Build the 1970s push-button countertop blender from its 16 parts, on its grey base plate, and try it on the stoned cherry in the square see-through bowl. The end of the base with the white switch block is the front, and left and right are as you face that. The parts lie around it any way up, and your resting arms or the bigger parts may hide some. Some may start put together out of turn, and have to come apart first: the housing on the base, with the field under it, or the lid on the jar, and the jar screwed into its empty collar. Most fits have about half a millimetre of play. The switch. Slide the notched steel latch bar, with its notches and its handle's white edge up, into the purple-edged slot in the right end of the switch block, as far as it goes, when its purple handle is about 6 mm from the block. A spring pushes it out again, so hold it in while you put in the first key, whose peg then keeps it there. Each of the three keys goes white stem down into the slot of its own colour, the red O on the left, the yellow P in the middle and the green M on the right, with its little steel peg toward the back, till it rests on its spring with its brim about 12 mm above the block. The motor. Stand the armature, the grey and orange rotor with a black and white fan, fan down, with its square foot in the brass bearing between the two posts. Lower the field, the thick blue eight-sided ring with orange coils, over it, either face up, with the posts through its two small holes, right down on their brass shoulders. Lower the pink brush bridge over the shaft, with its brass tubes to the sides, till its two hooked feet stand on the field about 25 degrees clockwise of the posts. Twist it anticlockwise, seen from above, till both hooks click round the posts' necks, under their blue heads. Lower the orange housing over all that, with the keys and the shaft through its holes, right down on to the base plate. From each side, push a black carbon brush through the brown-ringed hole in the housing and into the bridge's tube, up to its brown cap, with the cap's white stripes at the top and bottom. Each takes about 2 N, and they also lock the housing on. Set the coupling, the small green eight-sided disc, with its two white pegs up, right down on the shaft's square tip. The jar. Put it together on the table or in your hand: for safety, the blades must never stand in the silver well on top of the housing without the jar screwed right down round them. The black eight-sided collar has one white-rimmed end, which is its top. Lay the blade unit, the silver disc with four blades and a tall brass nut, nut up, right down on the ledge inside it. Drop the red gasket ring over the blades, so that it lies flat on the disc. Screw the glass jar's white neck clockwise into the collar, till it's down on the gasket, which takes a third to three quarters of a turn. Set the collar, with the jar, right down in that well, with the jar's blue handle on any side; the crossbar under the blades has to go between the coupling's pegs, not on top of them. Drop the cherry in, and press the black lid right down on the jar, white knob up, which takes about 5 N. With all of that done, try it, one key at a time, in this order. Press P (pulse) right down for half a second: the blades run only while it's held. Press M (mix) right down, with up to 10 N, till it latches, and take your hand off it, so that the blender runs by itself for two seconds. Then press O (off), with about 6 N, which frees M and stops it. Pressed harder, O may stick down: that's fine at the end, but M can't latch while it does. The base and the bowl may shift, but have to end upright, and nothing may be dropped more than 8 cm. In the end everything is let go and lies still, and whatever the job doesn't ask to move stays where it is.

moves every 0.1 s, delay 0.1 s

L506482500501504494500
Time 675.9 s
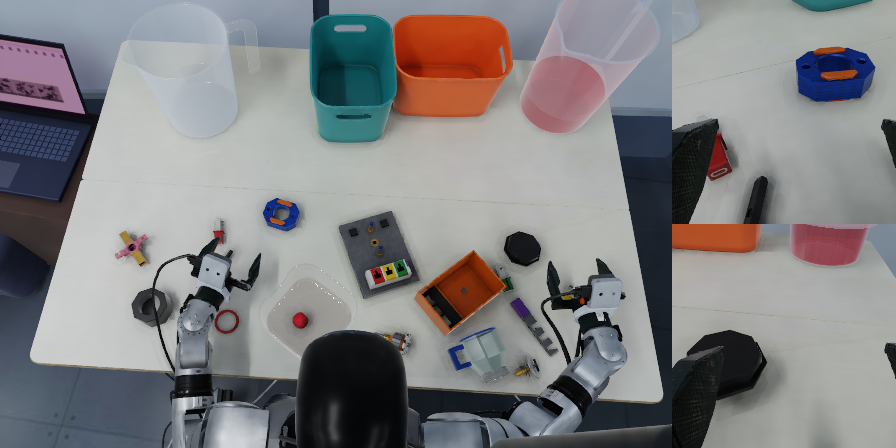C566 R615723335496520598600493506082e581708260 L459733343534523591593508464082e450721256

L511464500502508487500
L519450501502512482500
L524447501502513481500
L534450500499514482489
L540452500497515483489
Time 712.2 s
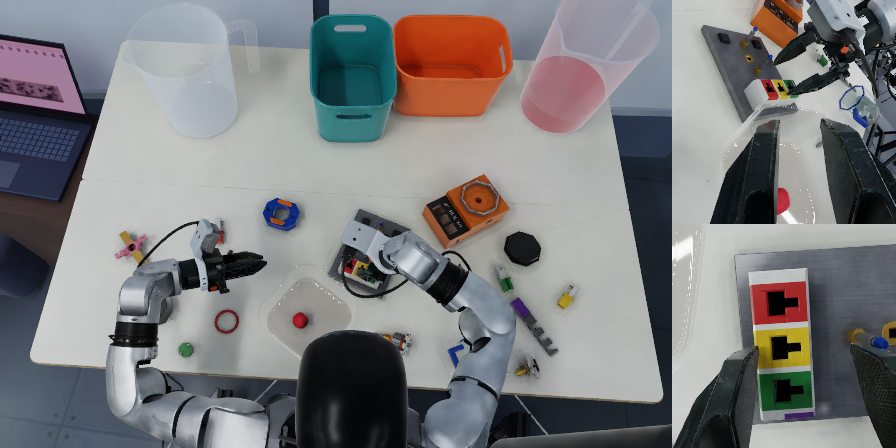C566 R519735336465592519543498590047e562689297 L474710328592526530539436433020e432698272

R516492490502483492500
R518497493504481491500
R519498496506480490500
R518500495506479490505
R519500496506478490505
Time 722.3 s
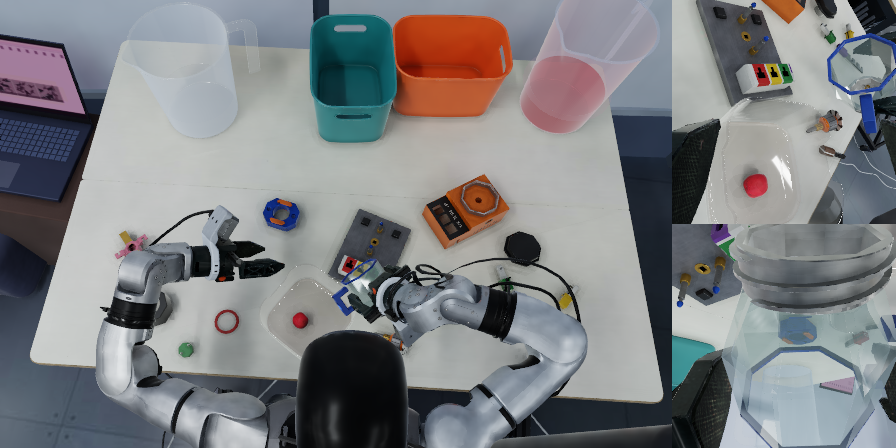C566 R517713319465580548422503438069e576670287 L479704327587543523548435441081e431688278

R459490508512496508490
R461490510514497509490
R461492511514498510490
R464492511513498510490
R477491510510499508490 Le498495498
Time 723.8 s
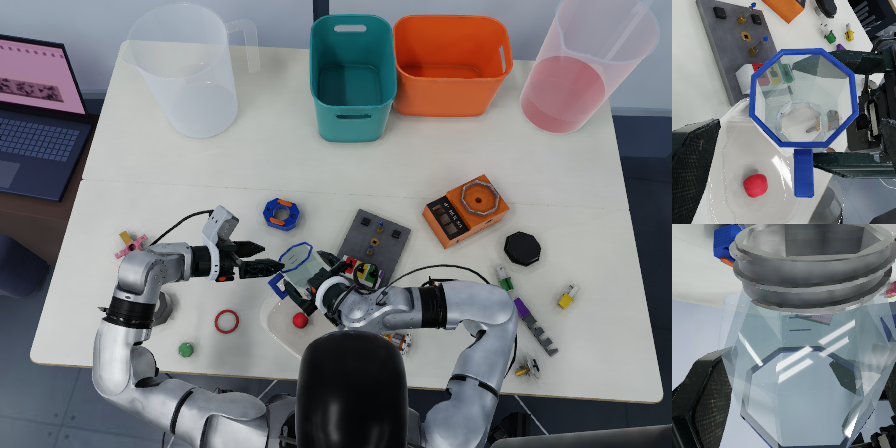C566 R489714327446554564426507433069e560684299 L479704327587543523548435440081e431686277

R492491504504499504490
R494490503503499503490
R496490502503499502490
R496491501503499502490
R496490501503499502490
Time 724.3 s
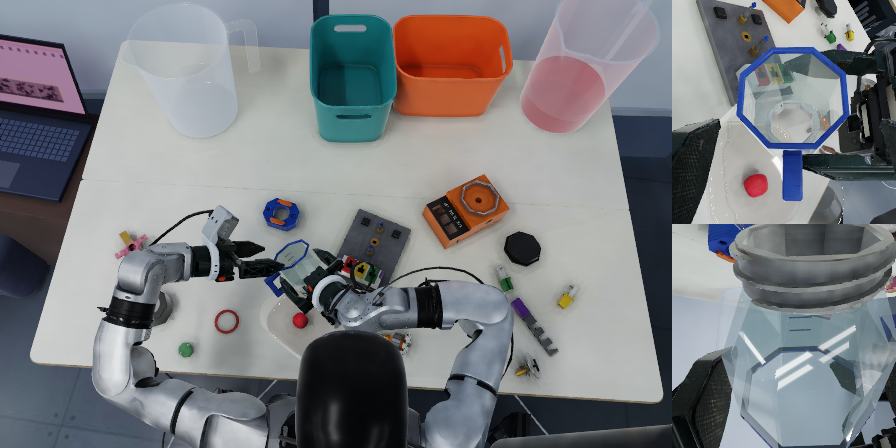C566 R487714328445552565426507433069e559685300 L479704327587543523548435440081e431686277

R496490501503499503490
R496491501502499502490
R497493500
R499496500
hold
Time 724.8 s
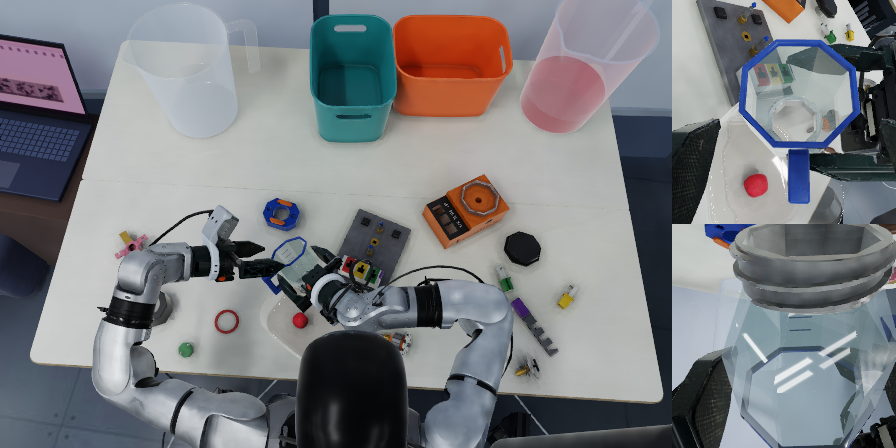C566 R486712328444550566426507433069e558684300 L479704327587543523548435440081e431686277

hold
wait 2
L508505502500499499500
L515508503
L517508502
L515506502
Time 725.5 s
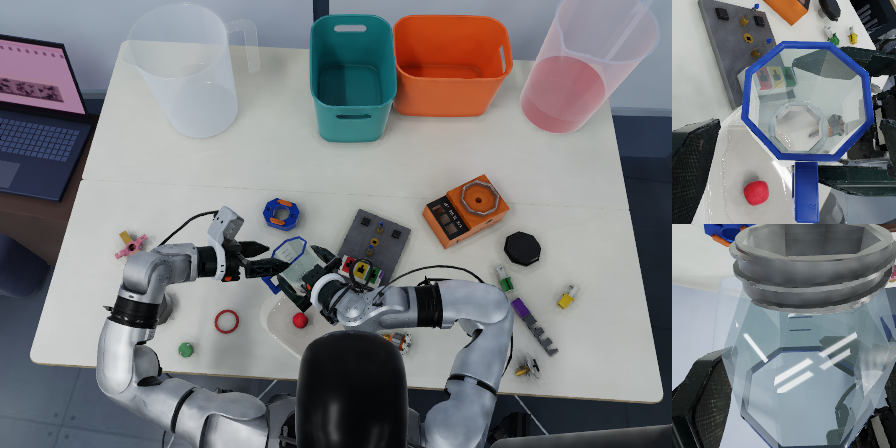C566 R486712328444550566427507432069e558684300 L481706328587543524549435441081e431688278

L513505502
L513505501
L510503500
L509502500
L509502501
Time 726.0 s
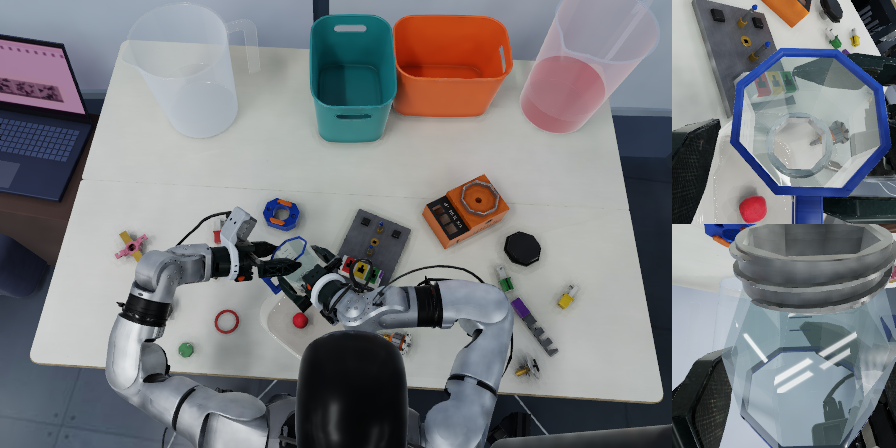C566 R486712328444550566427507432069e558684300 L486708329587543525549435442081e433691280

L509503501
L509503500
L509503500
L507501500
L505500499e503507502
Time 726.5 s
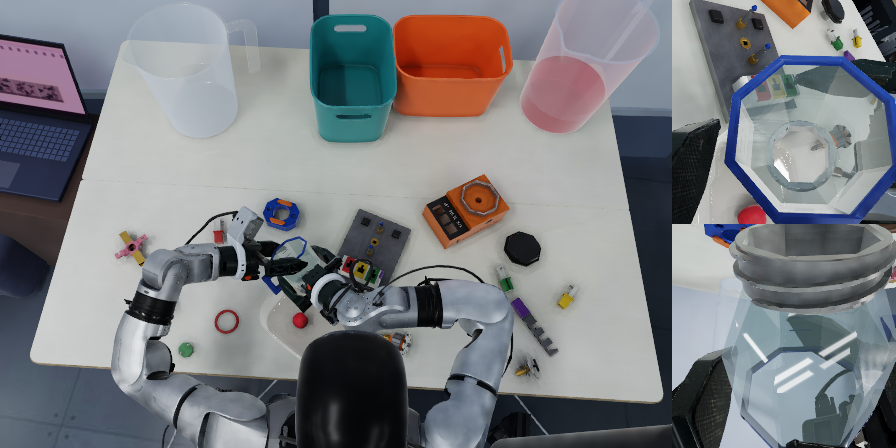C566 R486712328444550566427507432069e558684300 L488710330587543524549435442081e434692281

L504500499501501499472e502506501
L502500499501500500472
L500501499501500500483
L500501499500500500484
L500500500500500500484
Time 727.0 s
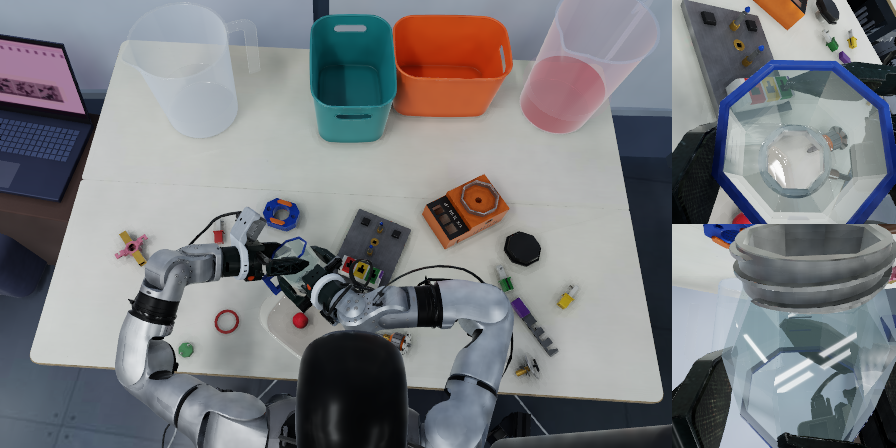C566 R486712328444550566427507432069e558684300 L489709330588542524547435441069e435694281

L500501500500500500484
hold
hold
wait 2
R499500500500500501514
R499500500500500501512
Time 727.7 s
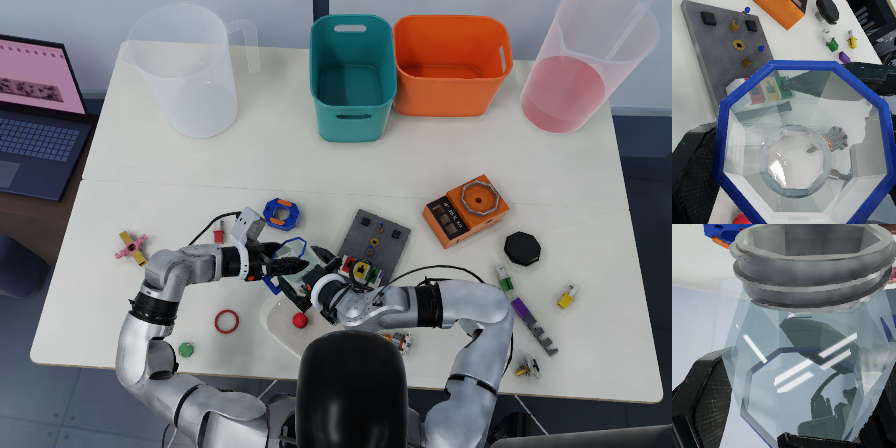C566 R486712328444550566427507432070e558684300 L489710330588542524548435441069e435694281

R500501500500500500509
R501503499 L502496499
R501503499 L502496499
R501502499 L502497499
R500502499 L501497500
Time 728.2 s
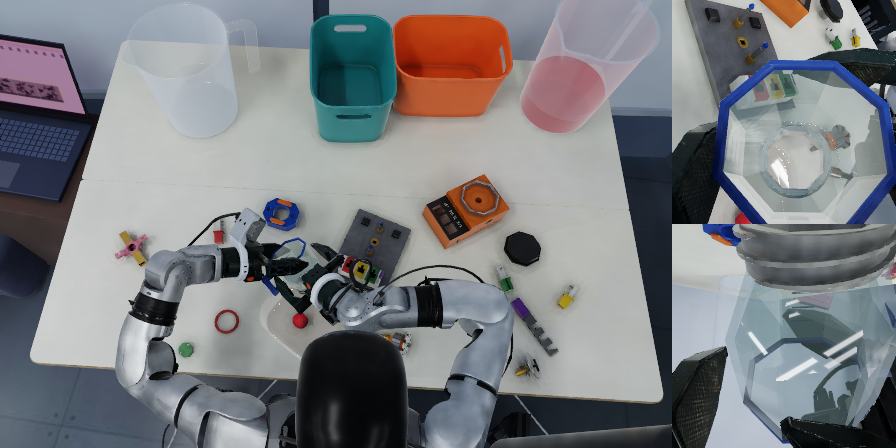C566 R486711328443549566426506433080e559684300 L489710330587543524548435441069e435694281

L501498500
R506496493
R512491487
R519485478498501501500
R522481473496502503500
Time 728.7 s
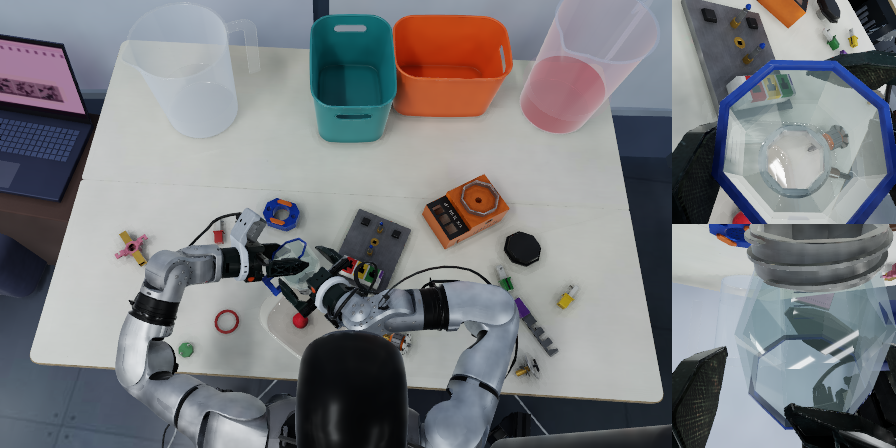C566 R489710326444549567426507433080e561683299 L489710329587542524548435441069e435694281

R515486479497501503500
R510492487493505506500 L490494511500494504490
R508498493489509509500 L480488522499488508490
R508499496489509508500 L481491519498488507490
R508499498489509509500 L476498518498486509490
